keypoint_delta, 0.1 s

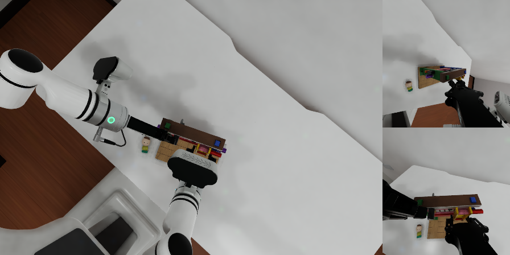R 29 701 17, 20 83 53, 94 0 -35, 45. L -48 609 48, 66 71 -24, 67 -71 -24, 0. Camera 843, 0 99 13, 100 0 0

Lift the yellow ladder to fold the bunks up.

R499502501507500497495499503 L500500500500500500500500500
